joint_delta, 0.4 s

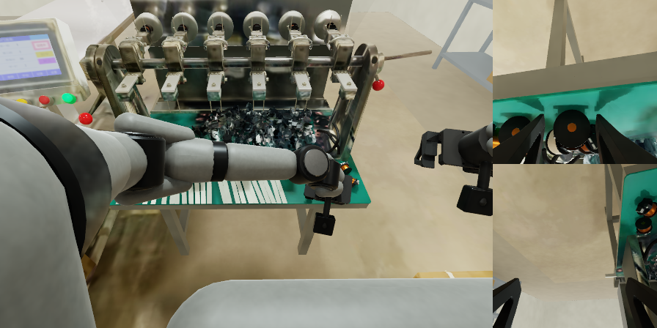R joints -105 79 -113 -108 -59 -23 -27, 411 -339 174, 50 -12 -86, 23 97 0, 89. L joints -53 11 -82 -93 -75 -13 -65, 460 -134 18, 49 -11 -87, 23 97 1, 44. Torso joints 515. Base. Camera 62 61 534, 70 1 -71, 0 -100 -1

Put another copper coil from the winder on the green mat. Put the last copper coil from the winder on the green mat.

R500500500500500500500501 L492505501477512500494501 B500500500
